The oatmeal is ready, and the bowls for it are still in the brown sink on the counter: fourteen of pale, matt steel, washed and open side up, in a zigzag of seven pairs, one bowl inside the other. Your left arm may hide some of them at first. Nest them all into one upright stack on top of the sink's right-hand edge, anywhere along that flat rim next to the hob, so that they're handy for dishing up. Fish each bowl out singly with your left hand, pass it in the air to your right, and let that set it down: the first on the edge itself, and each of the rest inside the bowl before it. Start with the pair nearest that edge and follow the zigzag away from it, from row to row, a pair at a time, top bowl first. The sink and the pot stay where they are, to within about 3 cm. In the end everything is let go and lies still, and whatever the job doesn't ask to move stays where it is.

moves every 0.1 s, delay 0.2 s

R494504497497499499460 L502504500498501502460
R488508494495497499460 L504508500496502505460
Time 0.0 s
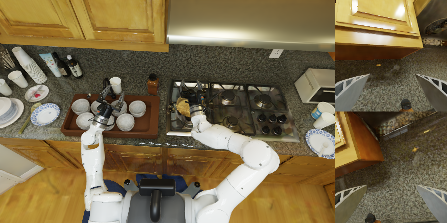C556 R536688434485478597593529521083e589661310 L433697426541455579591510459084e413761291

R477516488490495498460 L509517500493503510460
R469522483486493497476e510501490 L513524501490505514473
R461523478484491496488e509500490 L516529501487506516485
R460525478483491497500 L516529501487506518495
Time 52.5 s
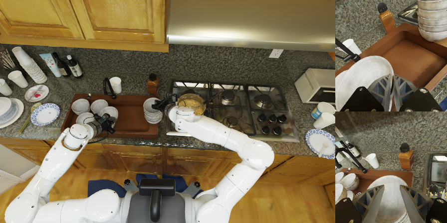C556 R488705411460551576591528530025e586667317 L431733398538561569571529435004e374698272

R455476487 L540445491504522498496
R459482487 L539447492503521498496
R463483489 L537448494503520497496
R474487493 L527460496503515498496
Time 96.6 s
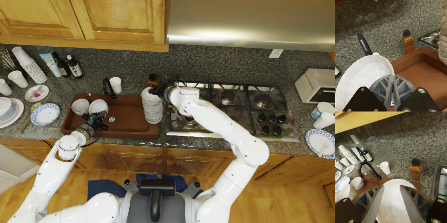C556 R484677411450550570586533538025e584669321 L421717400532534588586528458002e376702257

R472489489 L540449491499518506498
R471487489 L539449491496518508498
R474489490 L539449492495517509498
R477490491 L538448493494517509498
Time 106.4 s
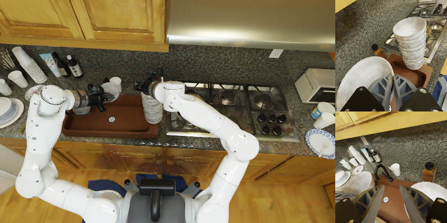C556 R467666405448551569585533541025e572661324 L443682396555562557551530419004e381685297

R489495496 L536475487501507500496
R492496497 L524481492501504499496e506483500
R497497499 L510490497e503488496
R499497499 L500497502
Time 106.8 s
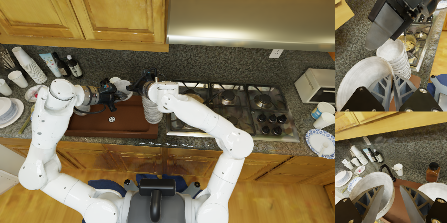C556 R463664403448551569585533541025e568661325 L459672389561561550541530414004e384679301

R500498500 L499499502
L500497501
L500498501
L500498501
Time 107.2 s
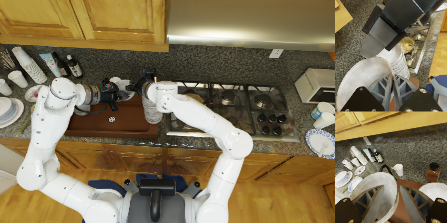C556 R463664403448550569585533541025e567661325 L459672390561561551541530414004e384677300

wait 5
R497504504
R495508508
R495516509
R496521509 Le500493493
R497519505e499513508 Le500492492
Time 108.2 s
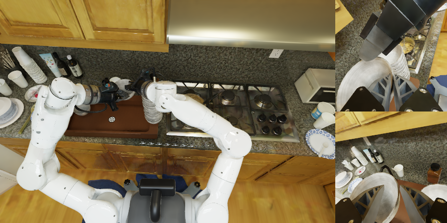C556 R461666406447550569585533541025e566662327 L459672390561561551541530414004e385676300

R498514503e499511507 L497502500
R498506500499500500474
R498502499499500500474
R499501500500500500488
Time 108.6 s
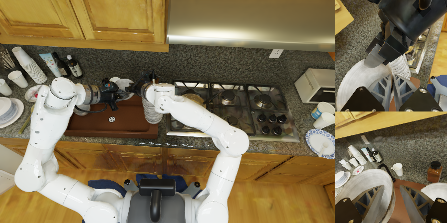C556 R461671407448551569585533540013e566665329 L459671390560561551541531414004e384675298

hold
hold
hold
L499499500500500500522
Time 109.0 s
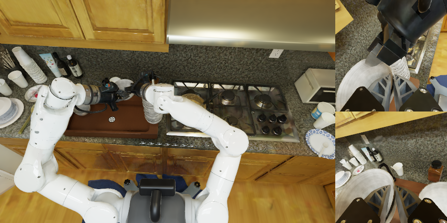C556 R460671407448551569585533541004e566665329 L459672390561561551541531414004e384675298

L499499500500500500522
L496491498500500500516
L494483495e504484492
R506500502 L482475493501499500500e504482487
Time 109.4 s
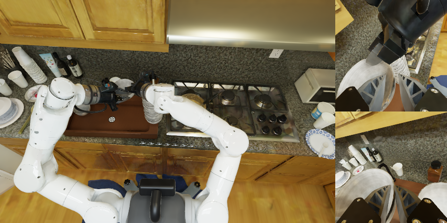C556 R461671407448551569585533540003e566666329 L458671389560561551541530414023e385673297

R512501504e508508502 L468475493500496501500
R525501510e517512500 L455496499500493500500
R533501513 L449517505500492500500
R543500517 L449535511499491500500
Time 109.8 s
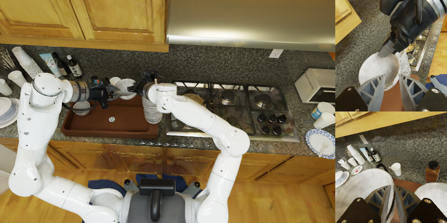C556 R466672409448551569585532541003e570668328 L446663387558561554545532417023e384671293

R547501518 L456540514500491500500
R545501518 L460546518499491500500
R540501516 L463548519499491500500e491522487
R529500511 L465549520499491500500
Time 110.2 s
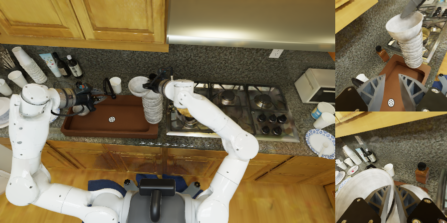C556 R482673415448551569586532541003e578672326 L428676393551560561555532423023e379680287

R520499508e512500492 L465550519499491500500
R508498504e506496494 L467550520499492500500
R504499502 L467551520499492500500
L467551521498491500500
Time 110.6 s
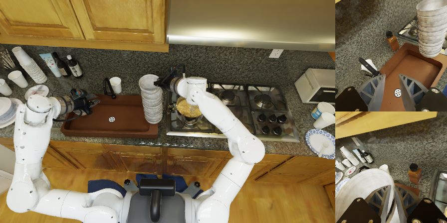C556 R493674420448551569585533540003e584674324 L411697403541560569567532432023e376689283

L467551521498491500500
R499498499 L465551521499491500500
R499498499 L464552520499491500500
L464552520498491500500
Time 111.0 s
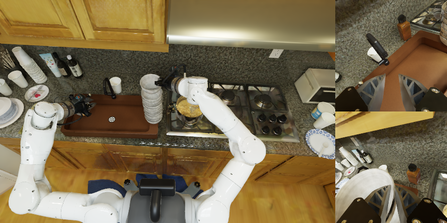C556 R493674420448551569586533540003e584673323 L397716413532560573575532442023e375694282

L464552520498491500500
L464552520499490500500
Re502495496 L463552520499490500500
Re502495496 L465550519498491500500
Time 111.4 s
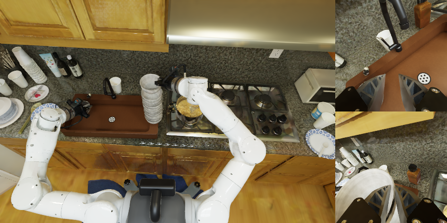C556 R493674420448551569585533540003e584673323 L382736422522560577582532453023e376695285

L467548518498492501500e505506523
L475537512498494501500e504508518
L484524509499496500500
L493510506
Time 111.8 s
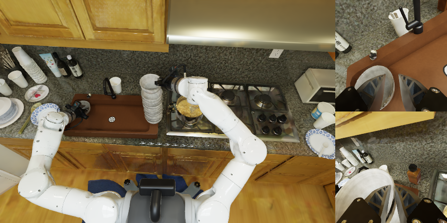C556 R493674419448551569585533540003e584672323 L369754429512561578587531462023e377696291

L498504501
hold
hold
hold
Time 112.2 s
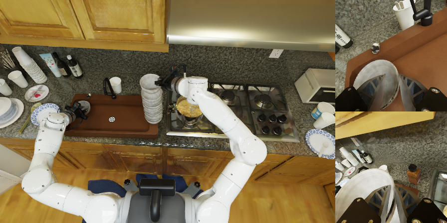C556 R493674419448551569585533540003e585672322 L367756430511561578587531463023e378697293

R500507500 L502504502
R500513501 L502508503
R501522501499499499497 L502513503
R501526501 L501516504
R501525501499500499497 L502517504
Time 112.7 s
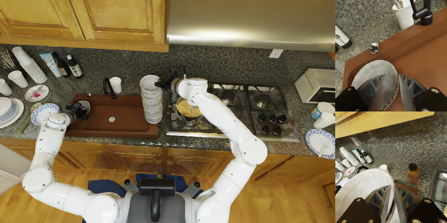C556 R493678420447551568585533541003e586674322 L368758431511561579587531463023e378697295

R500523500498500499497 L502516504
R499515500 L501512502
R500510500e502499497 L500508501
R500505500500500499523e502497497 L500504501500500500476
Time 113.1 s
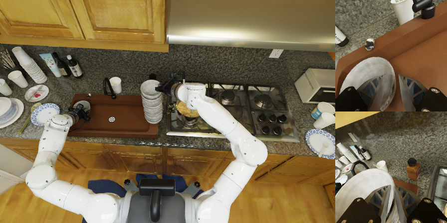C556 R493686420448552567585533540003e587676322 L369764433511561578587531463023e379698297

R501502500500500499523 L501502501500500500476
R500501500500500500516 L501501500500500500488
L501501500500500500494
L501501500500500499494
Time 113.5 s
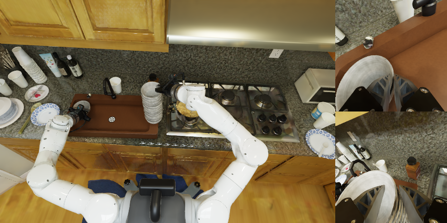C556 R493687420448552567585533540025e588676322 L368765433511561579588532463006e379698297

L501501500499500499494
hold
R501499499 L501492499
R502497498 L501483499
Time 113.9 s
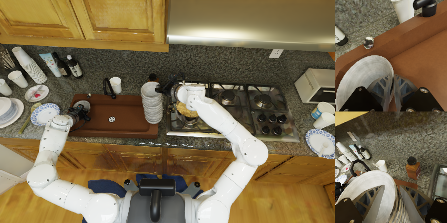C556 R493687420448552567585533540025e588676322 L368765433511561579588531463006e379698297

R503492497 L503465500501501500495
R504489496 L505452500
R505485495 L518445494502505499494
R506483495 L530445487502508499495
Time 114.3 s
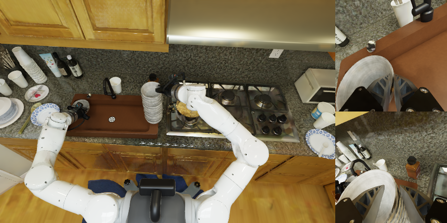C556 R493685418448553567585533541025e588675321 L369755431511563577587531462006e378696294

R503480494 L535445484502509500495
R500479494 L537446483502510500495
R492477494502499501500 L538445482502510499495
R487477493e492485497 L537446481502510499495
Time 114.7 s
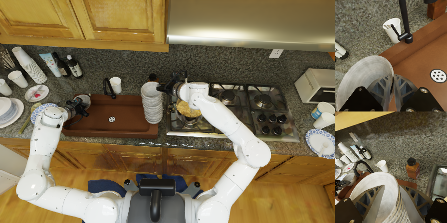C556 R494679416448553567585533540025e588672320 L382736424521563575582531451006e376694288

R483478492e490483498 L538447482502510500495
R483479494502500500500 L539449481502510500495
R481482494 L541450481502510499495e500498502
R480483492 L542451482502510499495e501497505
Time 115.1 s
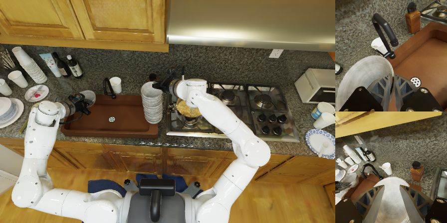C556 R488671413447551568585533542025e584667320 L397717415532562571574530440006e376692286

R478483490 L545453482502510500495
R477485490 L546456482502510500495
R476487490 L547457482502510500495
R476489490 L548459481501509500495
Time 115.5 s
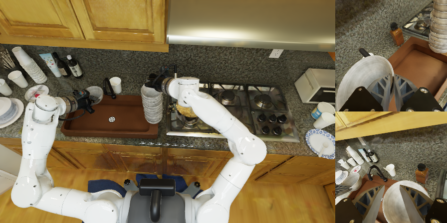C556 R480665410447551568585533542025e578663321 L414700407542562567566530431006e377690288

R477489491 L550460481501509500495
R478490491 L550461481501510500495
R481491492e487500506 L550462481501510500495
R483492493e488502507 L549462482501509500495
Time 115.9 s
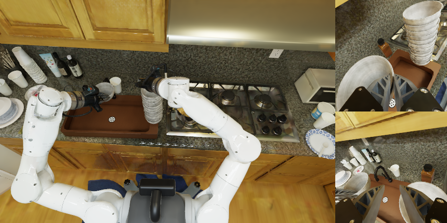C556 R470662406447551568585532542025e572659322 L434685399550562560556530423006e379683292

R485493494 L546463483501508500495
R488494495 L543465484501508499495
R492495496 L531473488501506499495
R494495497e495505506 L521481492501504500495
